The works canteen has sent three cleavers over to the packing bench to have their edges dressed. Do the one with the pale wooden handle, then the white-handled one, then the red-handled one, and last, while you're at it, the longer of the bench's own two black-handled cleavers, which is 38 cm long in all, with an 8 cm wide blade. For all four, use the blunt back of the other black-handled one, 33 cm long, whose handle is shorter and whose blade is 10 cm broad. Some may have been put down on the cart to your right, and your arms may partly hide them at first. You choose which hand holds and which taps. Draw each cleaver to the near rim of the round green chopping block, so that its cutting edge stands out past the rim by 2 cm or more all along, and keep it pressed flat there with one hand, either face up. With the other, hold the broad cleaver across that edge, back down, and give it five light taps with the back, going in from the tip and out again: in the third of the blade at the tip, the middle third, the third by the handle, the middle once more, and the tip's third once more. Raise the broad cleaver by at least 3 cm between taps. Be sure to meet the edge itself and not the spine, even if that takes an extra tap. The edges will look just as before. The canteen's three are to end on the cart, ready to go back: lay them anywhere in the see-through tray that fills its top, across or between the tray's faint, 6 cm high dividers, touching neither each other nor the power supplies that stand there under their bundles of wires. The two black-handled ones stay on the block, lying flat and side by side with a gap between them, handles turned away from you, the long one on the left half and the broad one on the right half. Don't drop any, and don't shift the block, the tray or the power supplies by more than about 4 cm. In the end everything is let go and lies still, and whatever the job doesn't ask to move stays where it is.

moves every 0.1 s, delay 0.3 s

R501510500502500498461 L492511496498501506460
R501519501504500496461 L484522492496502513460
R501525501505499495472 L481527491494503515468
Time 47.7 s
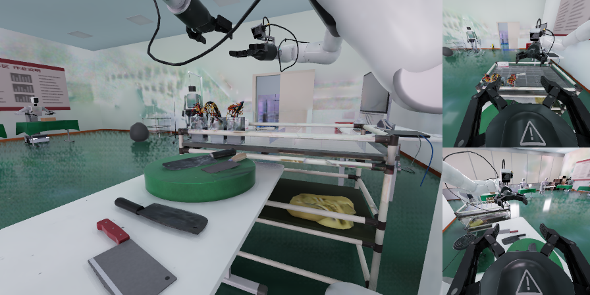C511 R518443471429512430430503571100e632436516 L501439453542514590591497458100e497429327

R501524502505499495491 L482527490493503515488
R501524502505500495500e503490505 L482527490493504515500e487481506
R501524502505500495500e504489505 L482527489493505515500e487479506
R502523504505500494500 L481527488492504515500
R501523503505500495500 L482527488492505515500
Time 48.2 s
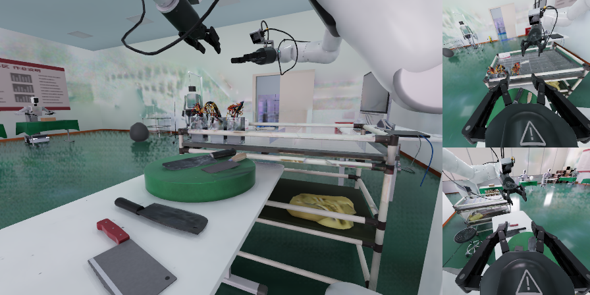C511 R518455471431523431429503571062e632435517 L493452449540533585586517453059e492424331

R501524503506500495500 L483528487492506515500
R501524503506500494500 L485528488492506515500
R501523504506500495500 L486528487492507515500e493483503
R501524504505500495500 L486528487493507514500e494482503
R501524504505500495500 L484527486493506514500
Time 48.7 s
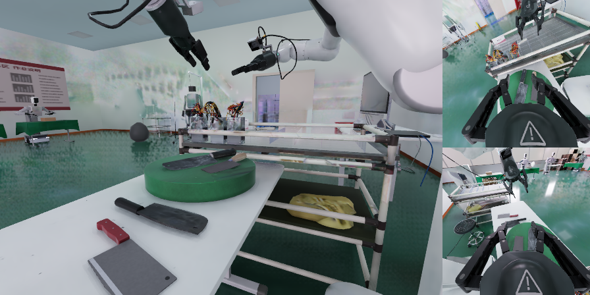C511 R519467473434536434430503571062e632432519 L483467442535555575575531442059e487416335

R500523504506499495500e495494505 L485528485492507514500
R500523504506499495500e494493505 L486528485492508514500
R500523505505500495500 L488529485492509514500
R501524504505500494500 L489529485492509513500e498490501
R500523503505499494500 L489528485492509513500e498489500
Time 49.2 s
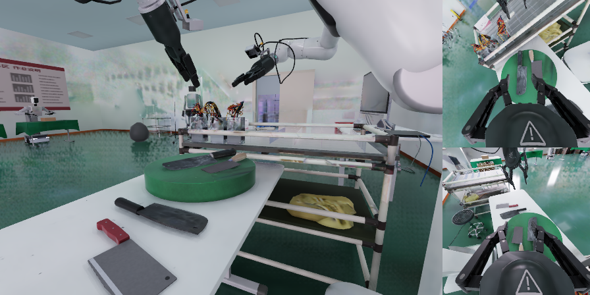C511 R519478474439548437429503571062e629430520 L476482435528573562556539428059e484411337

R498522503506499495500 L488527484492509513500
R499523503505499495500 L488527483492509513500
R499523503505499495500 L489528484492510512500
R499523503505499495500 L489528485491510511500
R498523502505499495500 L489528485491510511500
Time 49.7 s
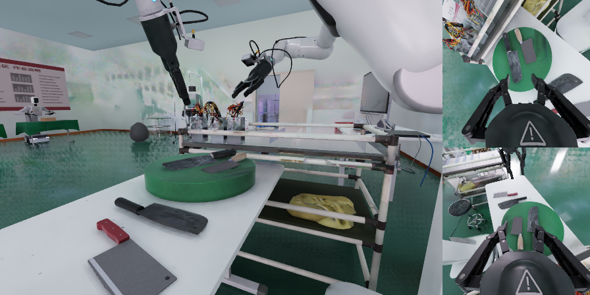C511 R520490476444559442429503571062e625430521 L471497426518587546534538414059e483408339

R498523502505499495500 L489527486491511511500e497497508
R498523502505498495500 L489529485491511510500e496497510
R498523502505499495500 L488528486491511510500
R499523502505499495500 L487527486491511510500
R499523502505499495500 L488527487491512509500
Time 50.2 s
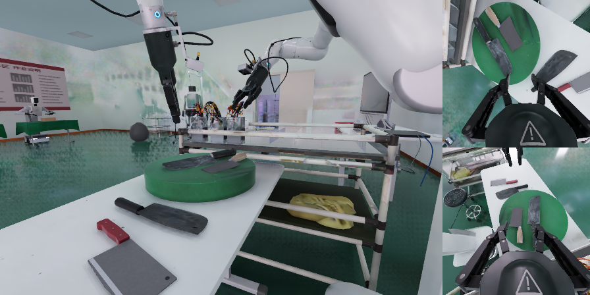C511 R519503478452569446429504570062e619431521 L465512417507596528510527404059e482409343

R498522502505499495500 L488529486491512508500
R499523503506499495500 L487529487491511508500
R499523503506499495500 L486529487490511508500
R499523503506499495500 L486528488490512507500
R499522503506500495500 L486528489490512507500
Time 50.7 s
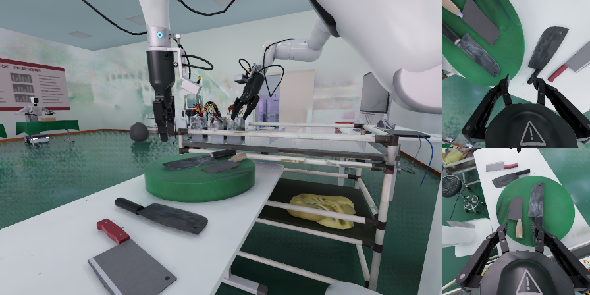C511 R519515479459578453429505570062e611432521 L458526410495599512487511401059e480412351

R500522505506500496500 L485528488490511507500
R500522505506499496500 L486528489490511506500
R501522505507500495500 L484528489490511506500
R501520505506500496500 L486526491491510506500
R501516504505499497500 L489521493492508505500
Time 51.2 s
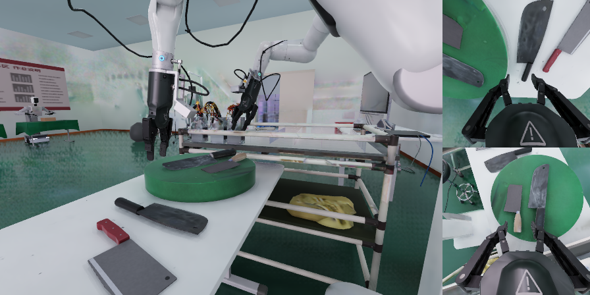C511 R520526481467586461429504570062e605434519 L449540403483598495467490406059e481418361

R501514504504500497500 L491517495493507503500
R500507502503500498500 L495510498496504502500
R500506503 L496508498497503501500
R500506503502500499500 L495509497497504501500
R502507503503500498500 L496509497497503502500
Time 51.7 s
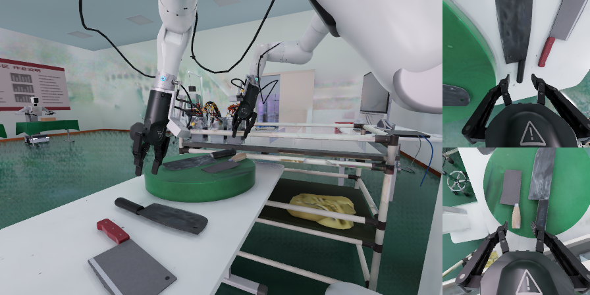C511 R521534483472591469430503571062e600435517 L443550399475596485457475413059e483424371

R501506501 L498508497497503501500
R500505501502500499500 L497507498497503501500
R501505502 L497507498498502501500
R501505501502499499500 L498507499498502501500
R501505502 L497506498498502501500
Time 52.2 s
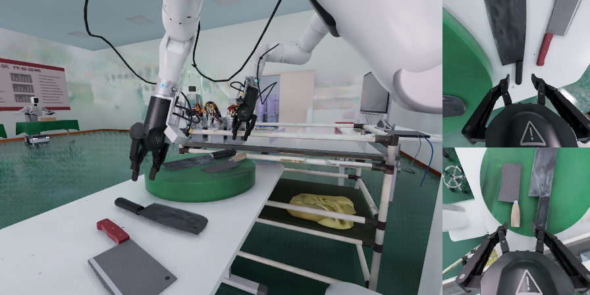C511 R521537485474592472430502571062e598436517 L441553397472594481453470417059e484427374

R500502500 L499504500
L501502500
hold
hold
L500504500
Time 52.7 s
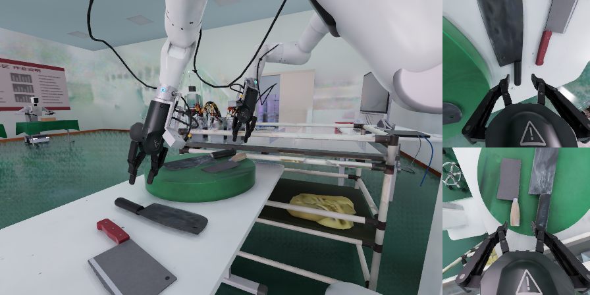C511 R521538485475593473429501571062e597436516 L440555396470593480452467419059e485428377

L500507500
L500508499499501500500
L499508499
L499508500499500501500
L499507500
L500508501
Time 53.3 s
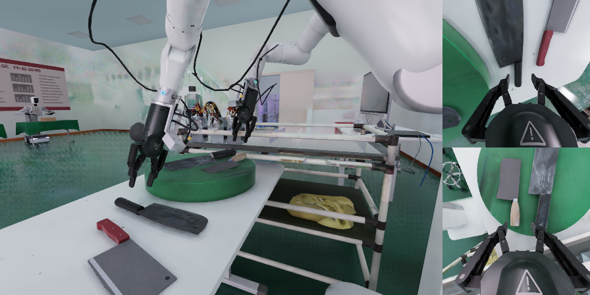C511 R521539485475593473429501571062e597436516 L439558396470593480451467420059e486430378

L499506500
L500506500499501500500
L499507500
L500508500
L500508499
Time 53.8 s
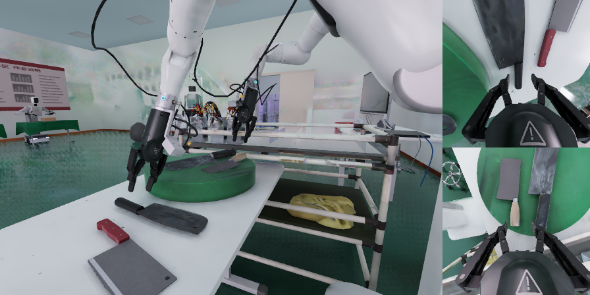C511 R521539485475593473429501571062e597436516 L438561396469593478451465420059e488432380

L500508499
L500508500
L500508500499500500500
L500506501
L501506501
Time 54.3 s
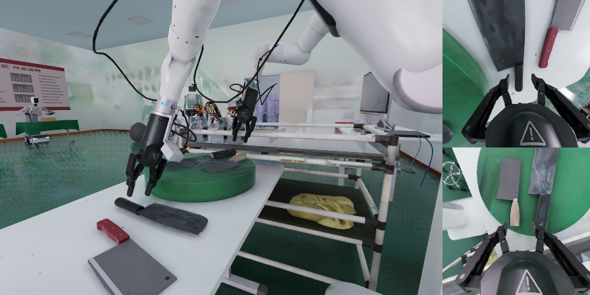C511 R521539485475593473429501571062e597436516 L437565395469592478451464421059e490434382

L500506500
L500508499
L500508500
L500508499
L500507500
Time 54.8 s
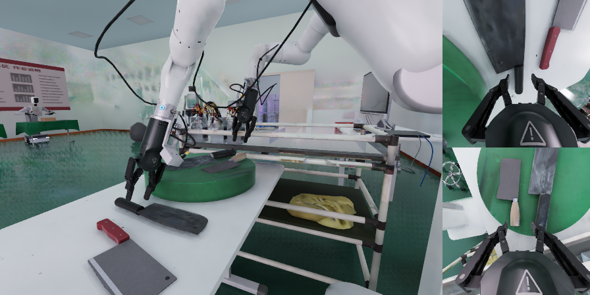C511 R521539485475593473429501571062e597436516 L436568395468592477451464421059e492437385

L500507500
L501506501
L501505500500499500479
L500504500500500500479
L501505501501500500486
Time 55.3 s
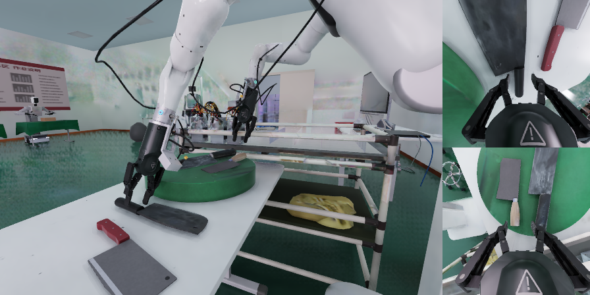C511 R521539485475593473429501571062e597436516 L436571394469592477451463421059e494439387

L500505500
L500504498
L500504499
L501505501
L502504502
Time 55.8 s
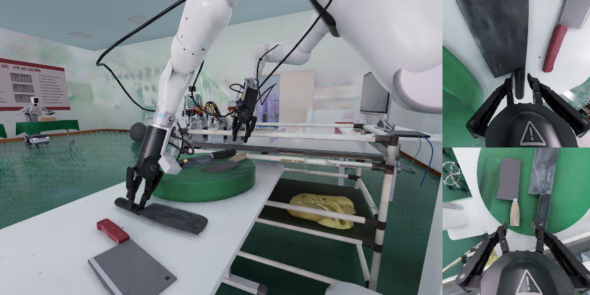C511 R521539485475593473429501571062e597436516 L435573393468592477451464421038e496440389

L502504502
L502504501
L500500500
L500500500
hold
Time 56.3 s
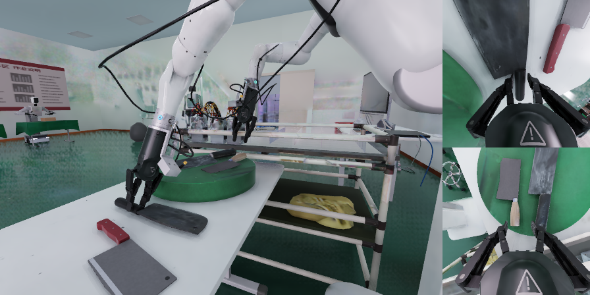C511 R521539485475593473429501571062e597436516 L435574394468592478451464421038e497441391

hold
L501500501500500500462
L501500501500500500462
L500500500500500500470
L500500500500500500470
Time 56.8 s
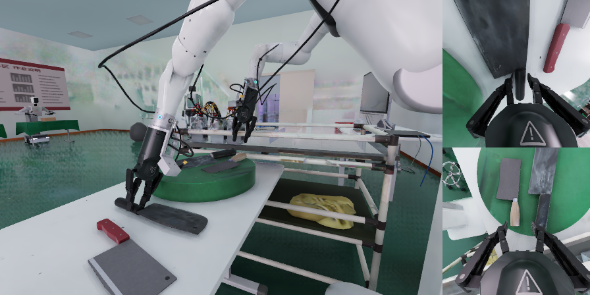C511 R521539485475593473429501571062e596437516 L435574394468592478451464421031e497441391

L500500500500500500470
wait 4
R498511492501502497500
R496522484503503494500
R495526480502501494500
R496528483501500496500
R497527490501500498482
R498525493500500499482
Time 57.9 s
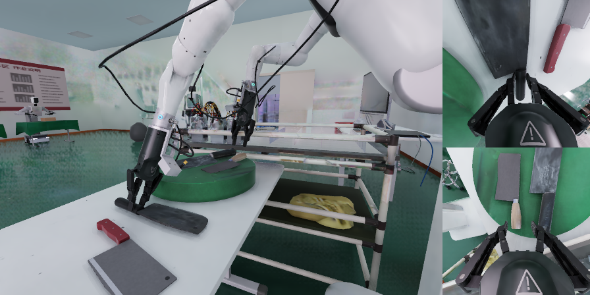C511 R520545480480595477432504573062e591439512 L435574394468592478451464421031e497441391

R498517497500500500488
R499511498
R499506498
R501503499
R501502500500500500460
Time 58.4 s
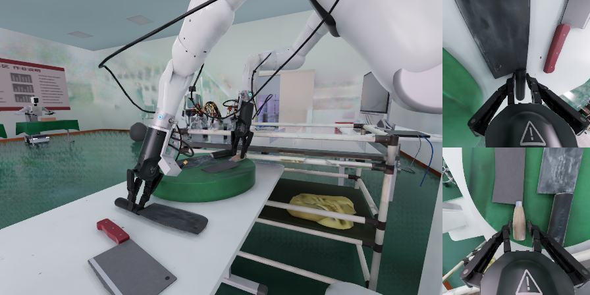C511 R519555478482596478432504573044e587443507 L435574394468592478451464421031e497441391

R501501500500500500460
R501501500500500500466
R501501500500500500466
R501501500500500500466
R501499500
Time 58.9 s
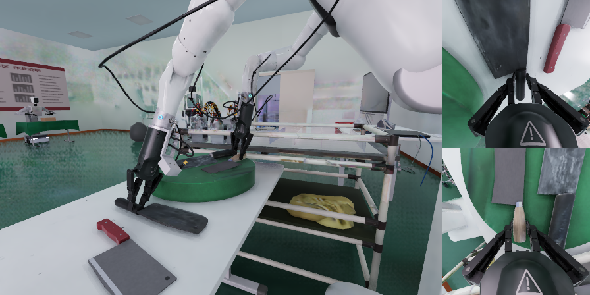C511 R519556477482596478432504573035e586444507 L435574394468592478451464421031e497441391

R501498500
R501493500
R499489500
R497483501
R497480500e498487509
R497478500e498486510
R497478501
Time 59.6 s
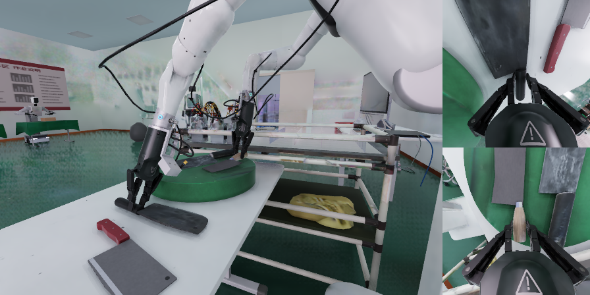C511 R520553477483596478432504573035e587442508 L435574394468592478451464421031e497441391

R498486500
R498494500
R498497500
R497497499
R497497499
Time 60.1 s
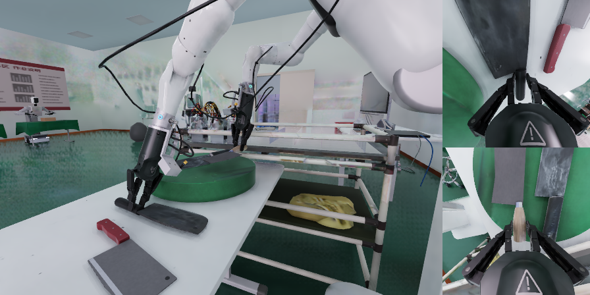C511 R520546478482596478432504573035e586438511 L435574394468592478451464421031e497441391

R497497500
R498498500
hold
hold
hold
hold
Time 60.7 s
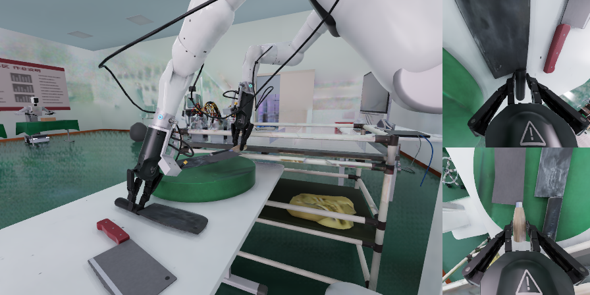C511 R519545477482596478432504573035e586438511 L435574394468592478451464421031e495440387

R503499499500496500490 L501495500
R506499499500493500490 L502490499
R509500500500492499490 L502486495507502500490
R511502501500492499490 L502484490515503501490
R511502500500492499490 L507481484518503501490e479476398
R510502499500492499490 L511479483519503500490e494476404
R510503500500492499490 L512480490519503499490
R510503499501492499490 L510480498519502500490
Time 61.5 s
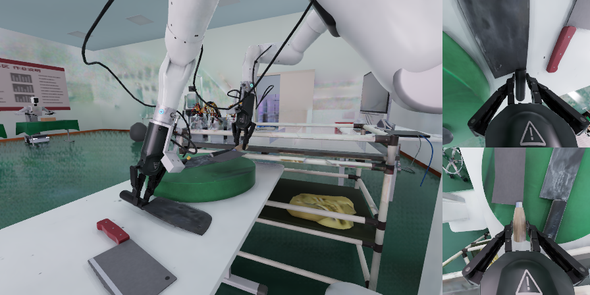C511 R522545477485596475421504562035e586437512 L439568394468595495449479416031e489434365

R510503499501492499490 L513480504519501499490
R510503498500491499490 L516480507519501498490
R510502499500492499490 L517479511520501498490
R510502499500492499490 L520479513520500499490
R510502498500492499490 L523481514519499499490
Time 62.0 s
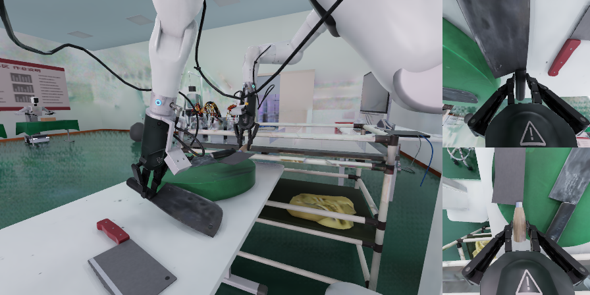C511 R527546477490596474413504549035e586436512 L448560394471591529445509417031e493425330

R510502499500492499490 L526482515518500500490
R510502498500491499490 L527483517518499499490
R510502499500492499490 L528485515518499498490
R509503498501492499490e495494501 L526482515518500497490
R509504499501491499490e494494501 L527479516517501496490
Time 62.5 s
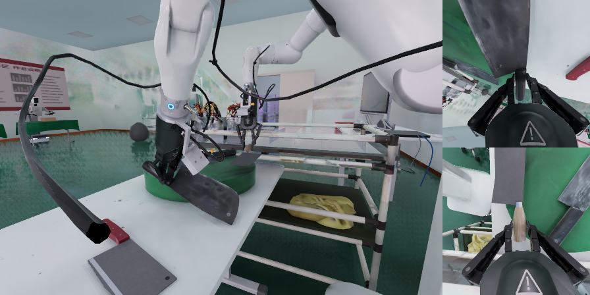C511 R531547477495596473406504535035e585435512 L461551401473577557446537424031e501422317

R505508499500495499490 L525473518516502496490
R502512499 L524471517515502496490
R502515498 L524473517515502495490
R503516499 L526475518516503494490
R503513500 L528475520516503494490
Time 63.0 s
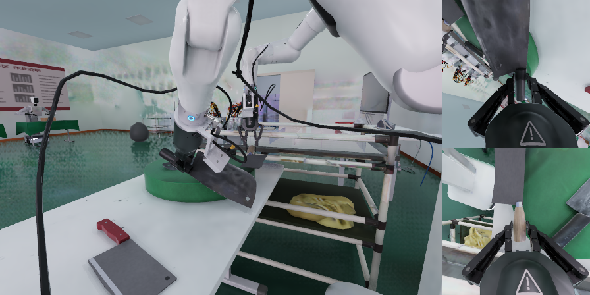C511 R533549477498596473403505525035e583435512 L474541407478560577449560438031e506428316

R503510499 L529475520516502493490
R502506499 L518484514510501496490
R502504499 L516486512508501497490
R502503500 L515483512509501496490
R503504500 L517481514509501496490
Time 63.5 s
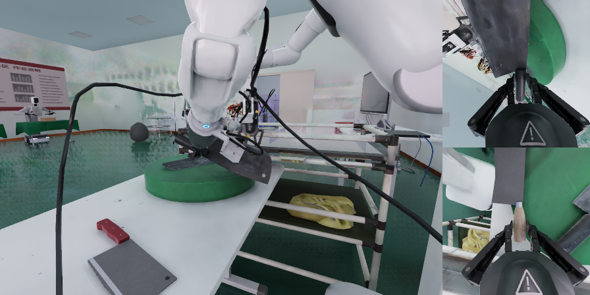C511 R534554477498596473403505525035e583437510 L486532415486543589455577455031e509437319

R503503500 L510487509506501498490
R503503500 L507489507505500498490
R503503500 L507488507505500498490
R503503500 L509487508505500498490
R503503500 L507489507504500498490
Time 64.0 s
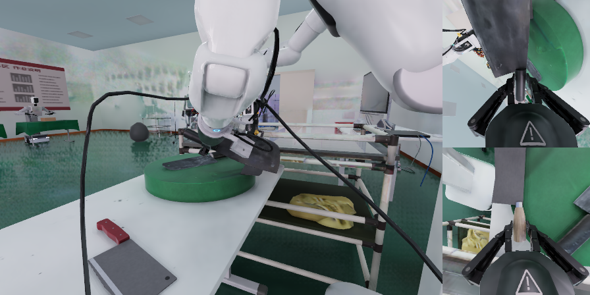C511 R533555477498596473403505525035e583437510 L491528418488535593458583463031e512442322

R503503500 L506489506504500498490
R502502500 L506488507504500499490
R502502500 L505489506504500499490
R502502500 L504490506504500498490
L502491505503500499490
